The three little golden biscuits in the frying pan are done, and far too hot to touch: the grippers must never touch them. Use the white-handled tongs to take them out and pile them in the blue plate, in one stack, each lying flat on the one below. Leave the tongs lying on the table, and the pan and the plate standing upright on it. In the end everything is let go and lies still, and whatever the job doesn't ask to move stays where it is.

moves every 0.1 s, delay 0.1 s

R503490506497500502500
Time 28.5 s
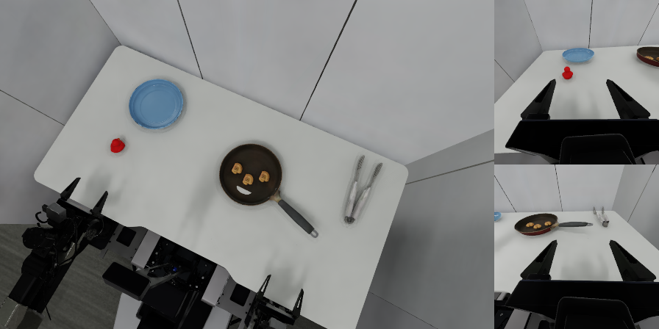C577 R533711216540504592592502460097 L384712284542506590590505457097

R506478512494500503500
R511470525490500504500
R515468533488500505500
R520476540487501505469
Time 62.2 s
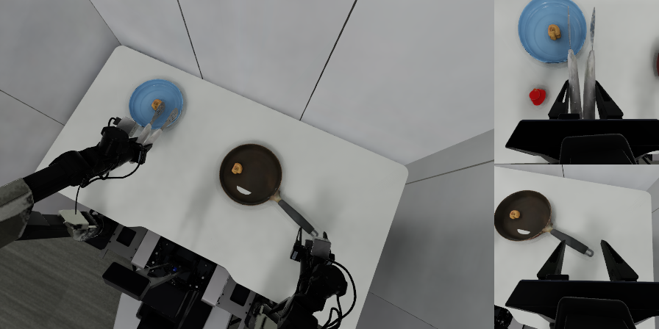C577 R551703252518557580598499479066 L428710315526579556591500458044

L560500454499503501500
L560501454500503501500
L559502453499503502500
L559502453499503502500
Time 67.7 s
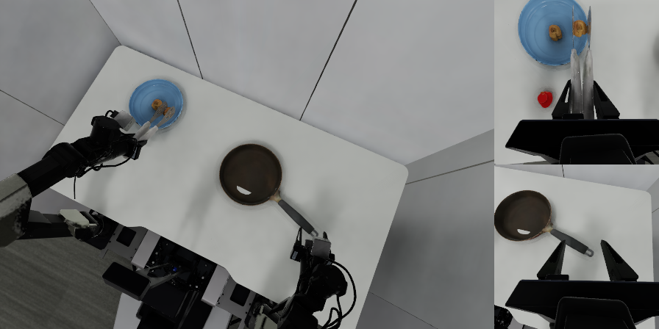C577 R551703252518557580598499479066 L414710326529581550587499451037

L467503526501495500490
L484504513
L492502507
L498500503
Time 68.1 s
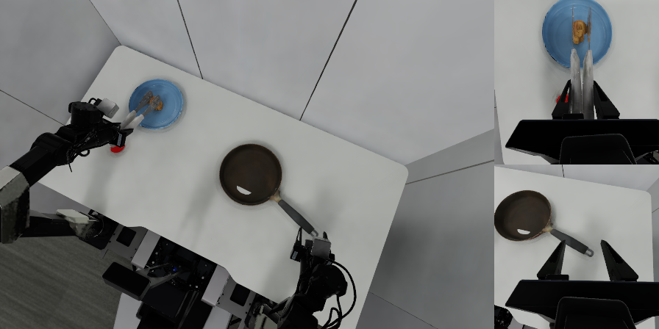C577 R551703252518557580598499479066 L406711332527581551589499455037

L498498502
L498498502
L499499502
L499499502
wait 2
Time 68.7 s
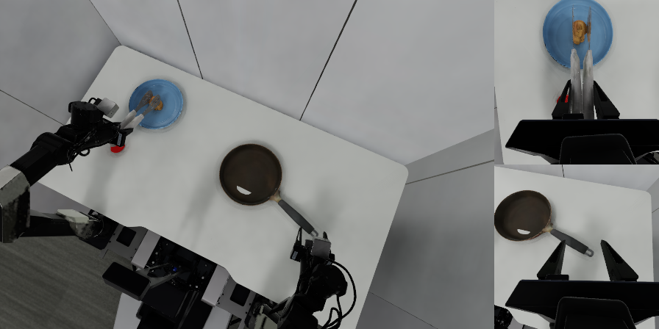C577 R551703252518557580598499479066 L406711332527581552589499455037

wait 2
L499506500
L499511501
L499513499
L499511499
L499506499500500501514
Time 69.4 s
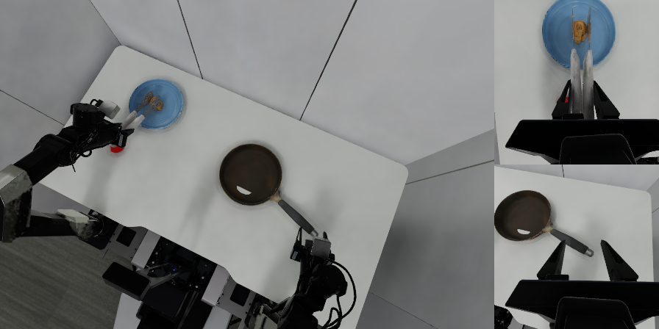C577 R551703252518557580598499479066 L406715332527581552589499455037

L500503500500500500506
hold
L500500500500500500494
hold
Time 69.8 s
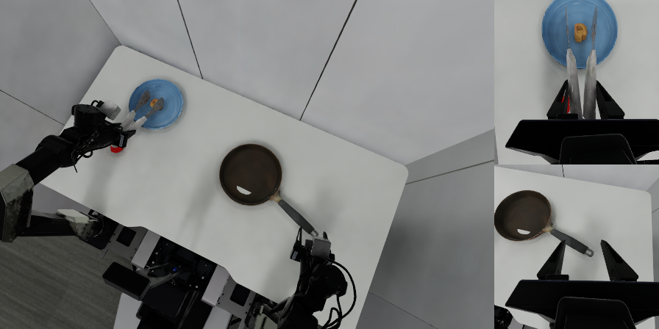C577 R551703252518557580598499479066 L405715333527581553589500455046

hold
hold
L500501500500500500506
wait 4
L501486498
L502472496500501499500
L525480487506502496500
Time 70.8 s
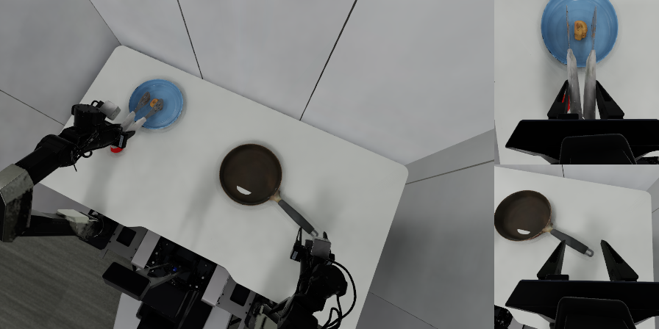C577 R551703252518557580598499479066 L405712331526582551589500455046

L546496477512503493500
L560515464512506493500
L560520462512506494500
L559526464512506494500
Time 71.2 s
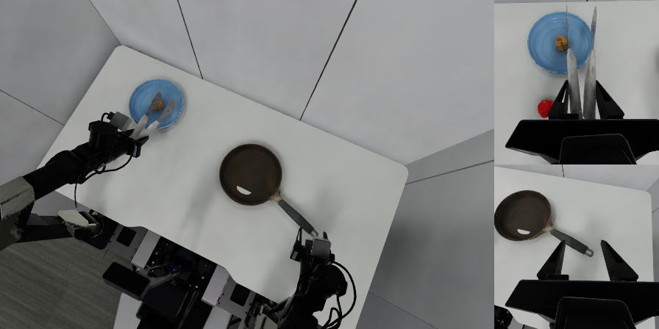C577 R551703252518557580598499479066 L424713324534568565589500454046

L556533465510506495500
L540546473505505498500
L526552481501504500500
L510542490
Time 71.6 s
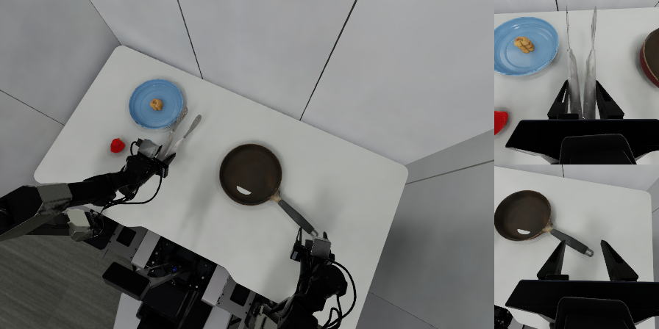C577 R551703252518557580598499479066 L440726315542557570587499450046

L504529494499501503500
L502515497
L502509498
L501505498500500500521
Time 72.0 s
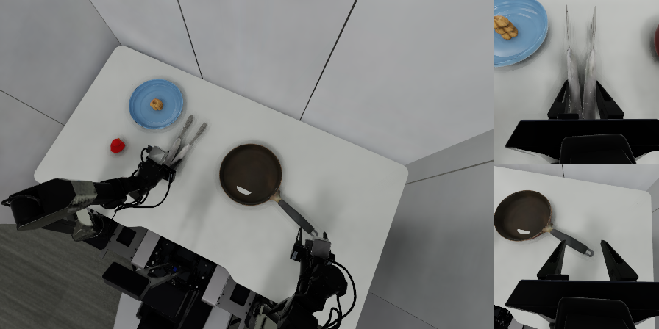C577 R551703252518557580598499479066 L441734314541559570586500449046

L501503498500500500521
L501502498500500500513
L500502498
L500501498
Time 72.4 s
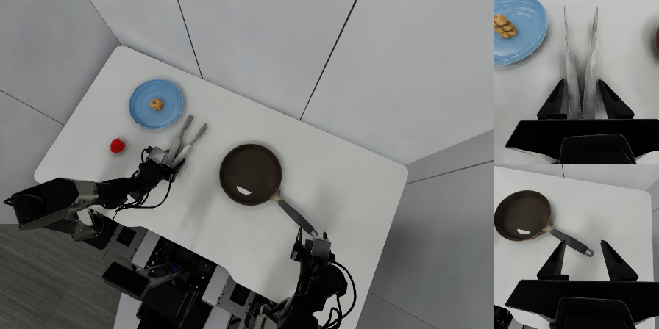C577 R551703252518557580598499479066 L441734314541559570586500450066

L500501498
hold
hold
hold
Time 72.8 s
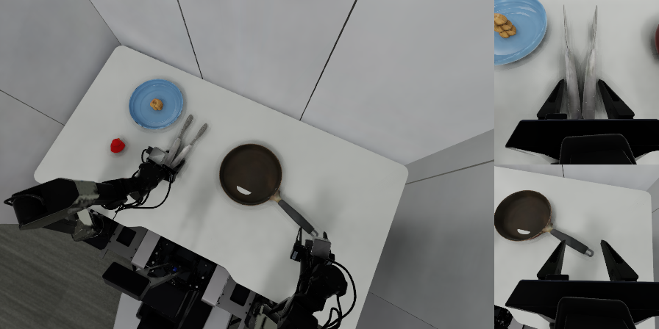C577 R551703252518557580598499479066 L441734313541559570586500449066

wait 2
L497487494
L493473488
L493450484
L493436483501501496500
L495441486502501496500
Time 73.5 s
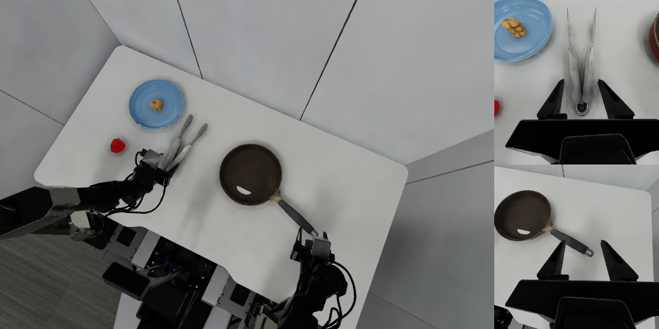C577 R551703252518557580598499479066 L437723307538562569586503450066

L497453490502501496500
L499475495
L500489499
L500497500
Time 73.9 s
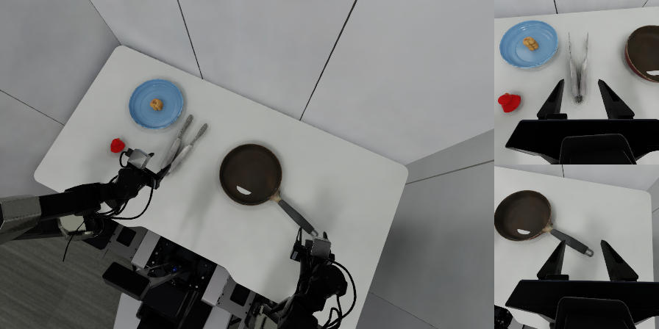C577 R551703252518557580598499479066 L436711305541559569586500449066

hold
hold
hold
hold
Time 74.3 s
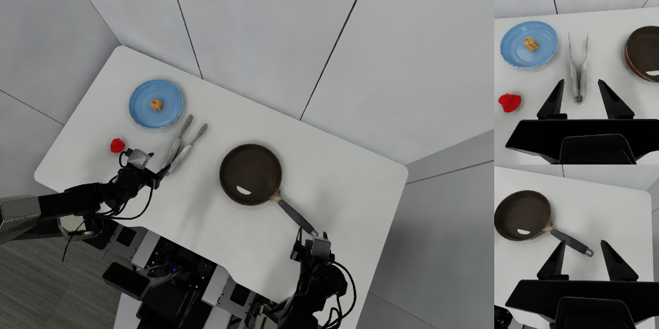C577 R551703252518557580598499479066 L436711305541559569586501449066

hold
hold
hold
hold
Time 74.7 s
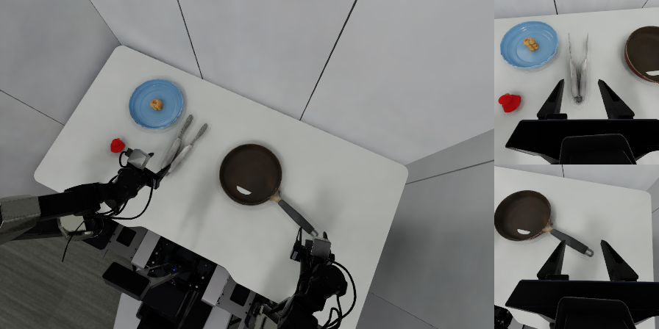C577 R551703252518557580598499479066 L436711305541559569586501449066

hold
hold
hold
hold
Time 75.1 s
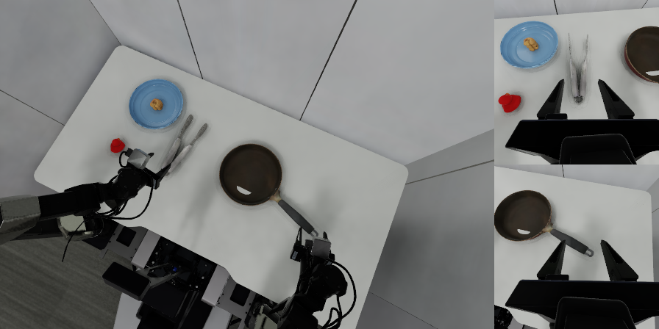C577 R551703252518557580598499479066 L436711305541559569586501449066

done
